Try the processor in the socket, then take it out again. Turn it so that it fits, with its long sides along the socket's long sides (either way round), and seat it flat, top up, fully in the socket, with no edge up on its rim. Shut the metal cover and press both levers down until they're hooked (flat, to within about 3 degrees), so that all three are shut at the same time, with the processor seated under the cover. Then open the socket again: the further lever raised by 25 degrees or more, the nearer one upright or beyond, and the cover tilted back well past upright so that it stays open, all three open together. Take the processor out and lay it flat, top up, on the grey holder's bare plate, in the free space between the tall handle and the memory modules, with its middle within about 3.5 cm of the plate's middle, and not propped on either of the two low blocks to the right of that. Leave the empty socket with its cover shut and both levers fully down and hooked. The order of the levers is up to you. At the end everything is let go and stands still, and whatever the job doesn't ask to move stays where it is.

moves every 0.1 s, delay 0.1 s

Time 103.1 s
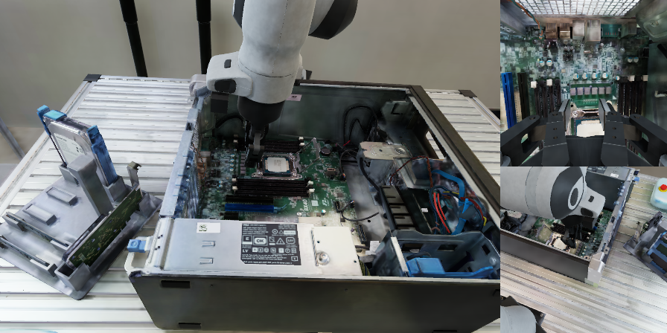C545 R507604362492599512501488599035e521450423

R492512497503500502500
R493513497
R494511496
R495509495
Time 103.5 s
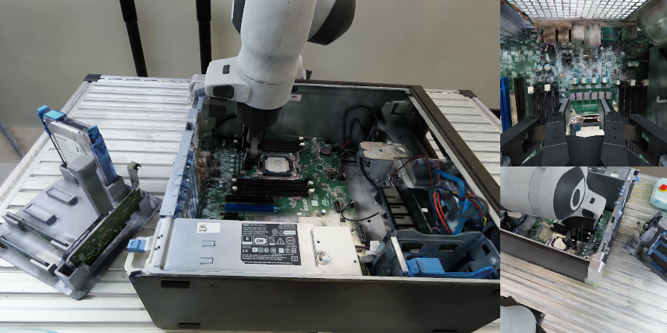C545 R506606363491599514501487599035e521451420

R495507495
R496506495
R497505495
R498504497
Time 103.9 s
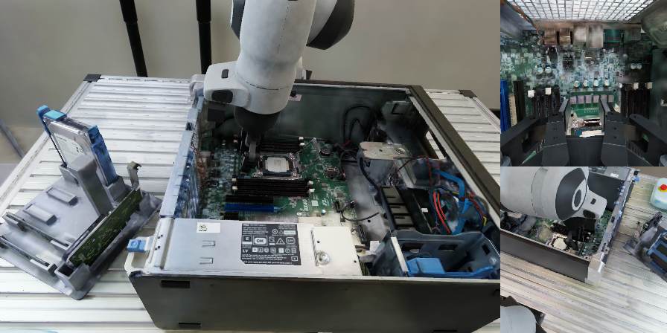C545 R505608362490598514501486599035e522451418

R499502498
hold
hold
R502499501
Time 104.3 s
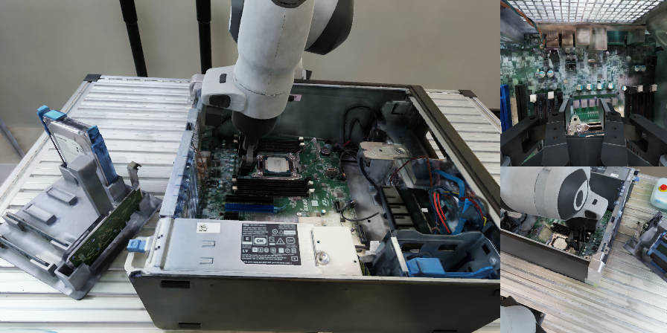C545 R504609361489598515502486599035e522452416

R502499501
R502499501
R501499501
hold
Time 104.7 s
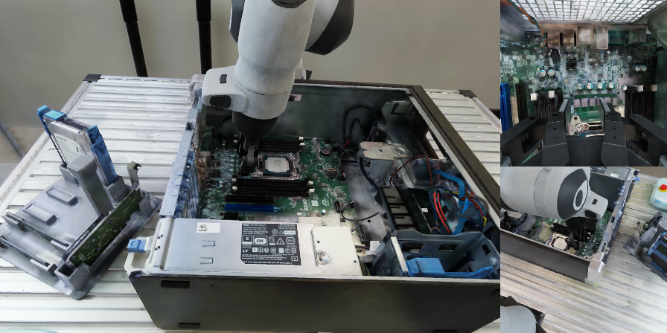C545 R505609361490598515501485599035e522452416

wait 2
R501500501
R501501501
R501503501
R501504501
R501506501
R500507501
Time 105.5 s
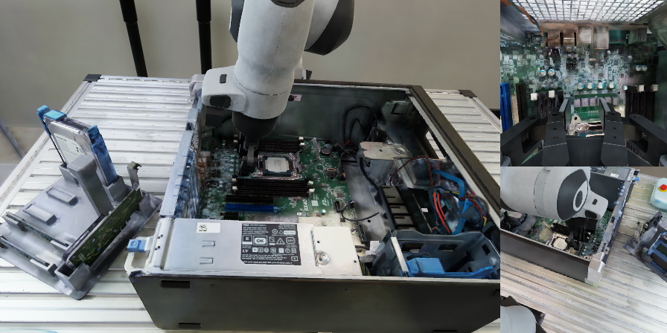C545 R505609361490598514501486599035e522452416

R500507501
R500506501
R500505501
R500504501
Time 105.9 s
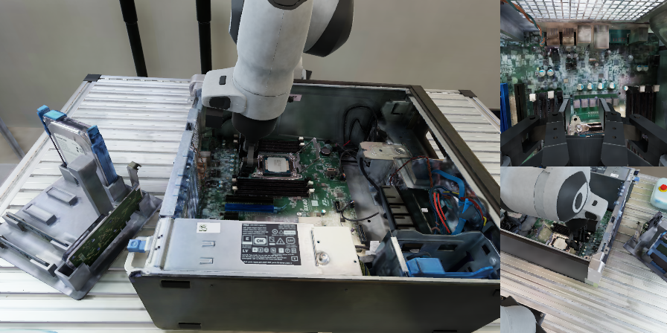C545 R505610361490599514501486599035e523453415

R503503501
R506502500
R509501500
R511501499
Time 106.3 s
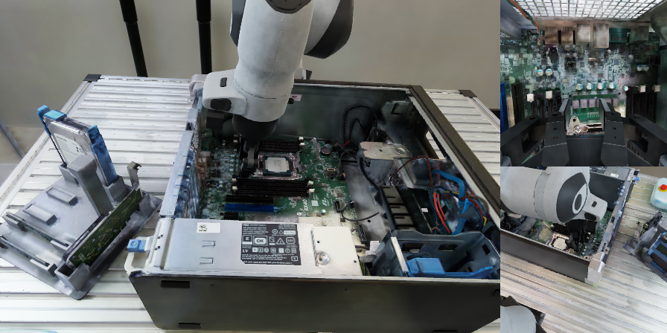C545 R505610361490598514501486599035e523453414

R509500500
R507500500
R507500500
R507500500
R507499500
R508497499
R508494499
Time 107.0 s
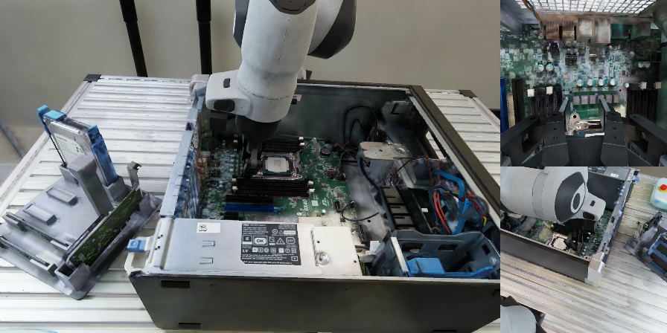C545 R506610361490598514500486599035e523453414

R508492499
R508488498
R509485497
R510481496
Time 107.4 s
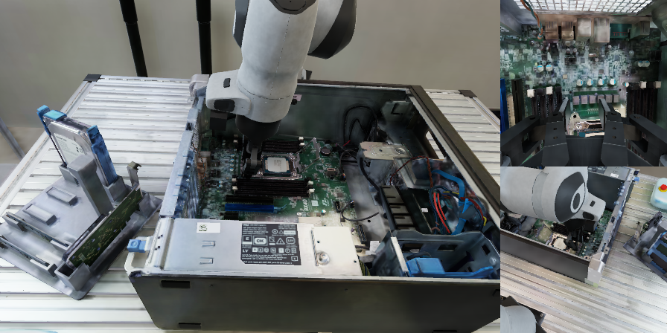C545 R506610361490598514501486599035e523453414

R511478496
R512475495
R513474495
R514473495
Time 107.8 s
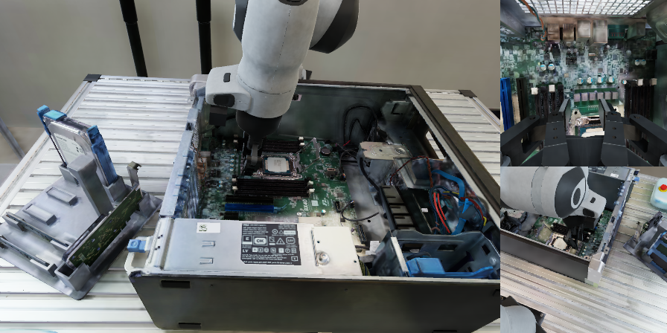C545 R507607361490598515502486599035e522452417

R515474495
R516475495
R517476495
R516479496
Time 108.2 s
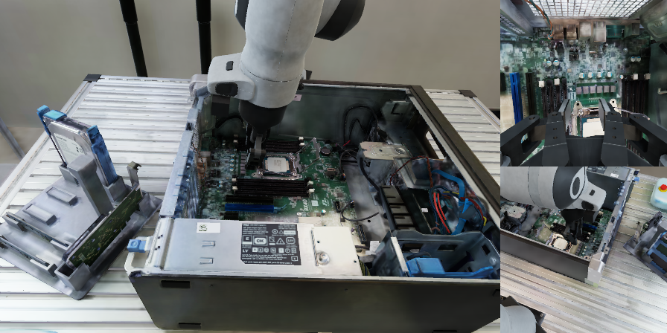C545 R508602359491599514502486599035e521450423

R515482498
R510487500
R505491503
R496493505
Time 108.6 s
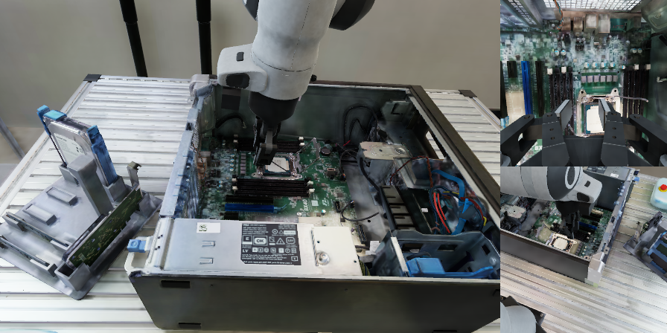C545 R511599357491599513501487599035e521449426

R488493505
R485489505502502502500
R483485505
R485478504501502502465
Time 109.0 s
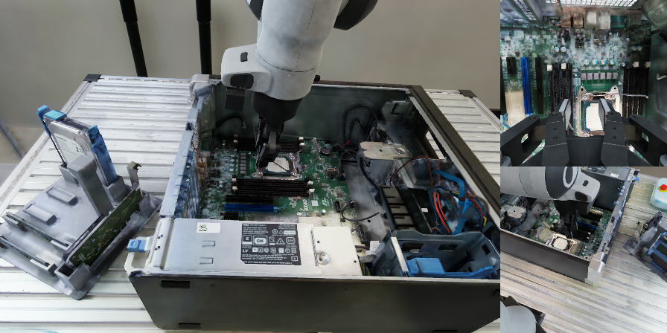C545 R513599358491599513500487599035e521449427

R487471502501501501465
R494475498499501499469
R500481495498501498478
R504488494498501496487
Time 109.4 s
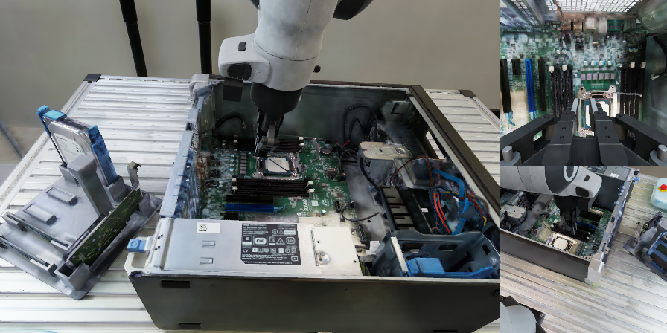C545 R512595357492599512501488599008e520448430

R506494496498500496500
R507496495498499496500
R503496495498499497500
R502497496498499497500
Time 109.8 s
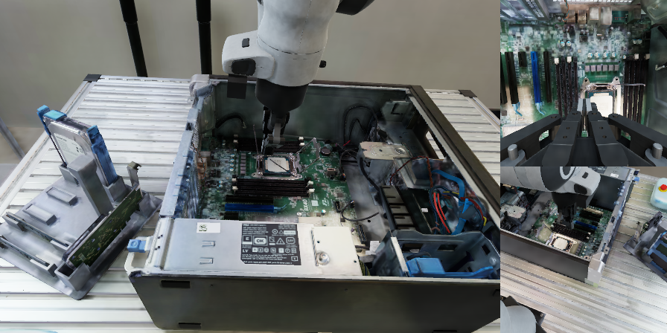C545 R515594355495599510501490599002e520448432

R501498496498499497499
R502499495498499497499
R503500495498499497499
R502501495498499497499
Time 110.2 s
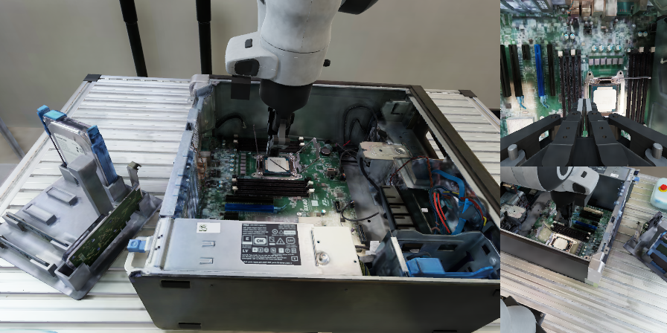C545 R518593354498600508501492600002e520448431

R499501497
R496501498
R495500500
R494500500
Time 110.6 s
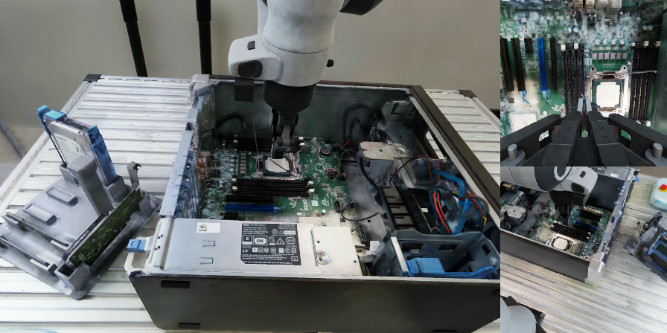C545 R519593353500600507501493600002e521448431

R494500500
R494500500
R495500500
R496500500
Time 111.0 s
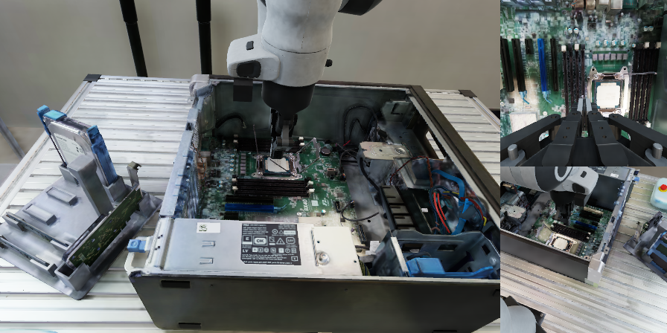C545 R519593353500600507500493600002e521448431

R497500500
hold
hold
hold
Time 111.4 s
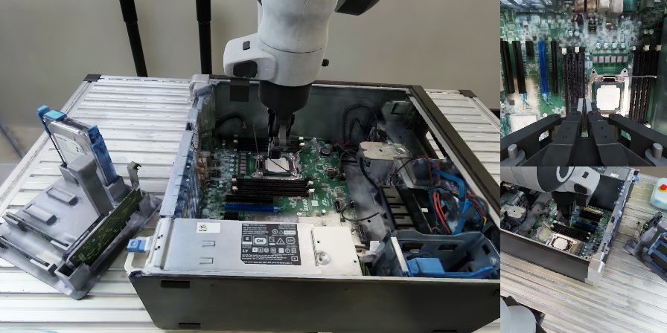C545 R518594353500600507500493600002e520448431

hold
R496505501
R492511502
R489516503
R486519504
R487521504
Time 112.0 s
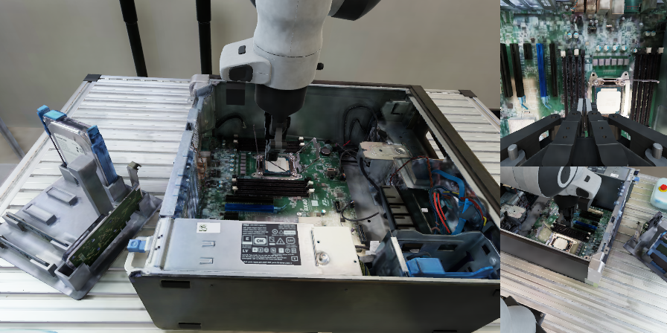C545 R516596353500600506500494600002e521449429

R488521504
R491520503
R493519503
R495518503
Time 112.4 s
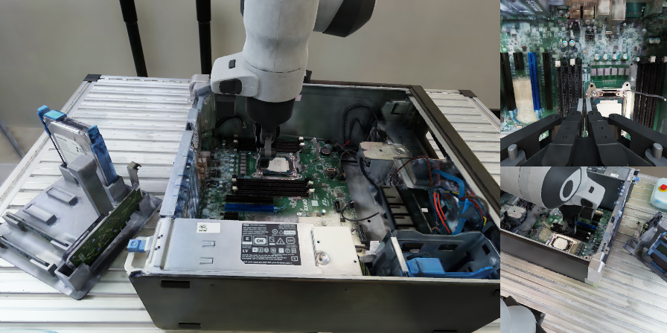C545 R513602355500600506500494600002e522450423

R495516502
R497512501
R498510501
R500509500
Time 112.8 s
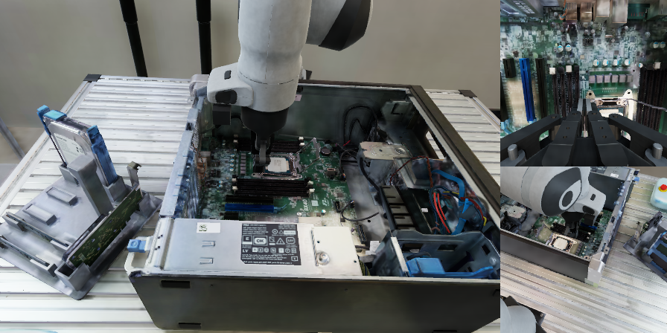C545 R512606356500600506500494600002e523451418

R501508500
R502508500
R502507499
R502506499
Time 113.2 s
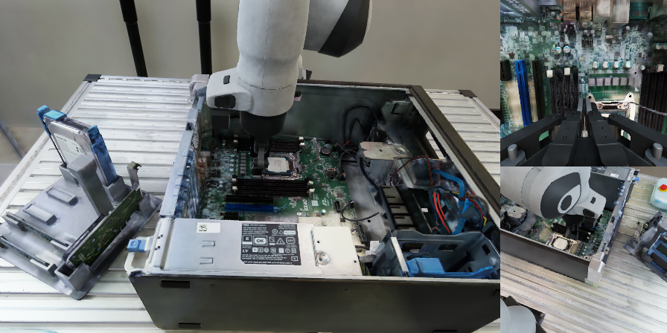C545 R511608356500600506500494600002e524452416

R502506499
R502506499
R503506498
R503505498
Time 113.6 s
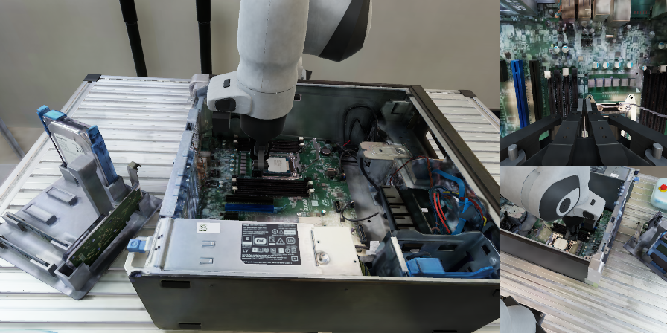C545 R511610356500600506500494600002e525453414

R503504498
R502503498
R502502498
R502502498
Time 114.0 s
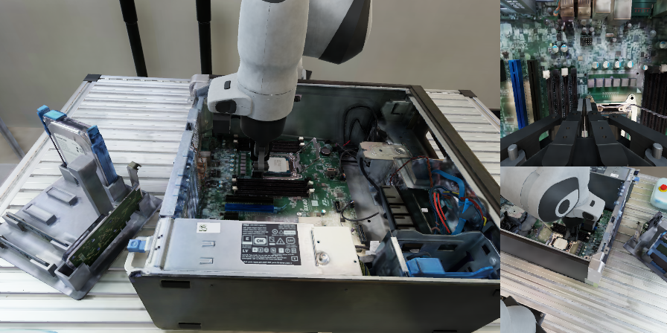C545 R511610357500600506500494600002e525453414

R502502498
R502502498
R502502498
R502502498
R502502498
R502502498
R502502498
R502502498
R502502498
R503495499
R504488501
R507485504500500500540
R510483507500500500540
R516486512499501499540
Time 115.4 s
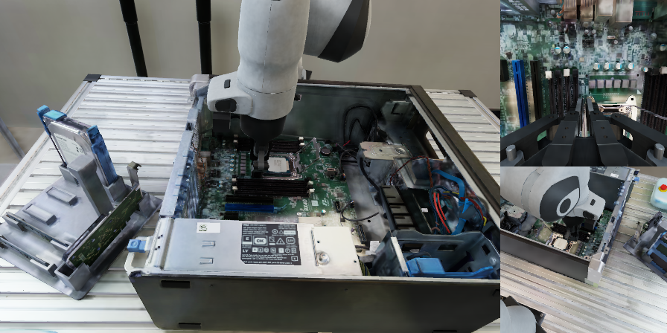C545 R511609356499600506499494600010e525453415

R520489516499501499534
R522491518498502499526
R522493517497502500517
R521494516496502500508
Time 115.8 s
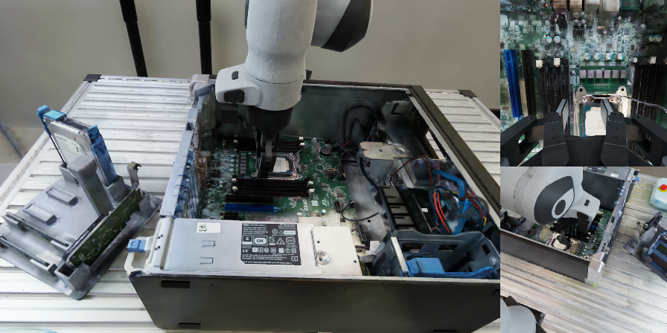C545 R515608360500600505499495600044e524451419

R520495514496501500500
R517495511497501499500
R515496509497501499500
R514498507
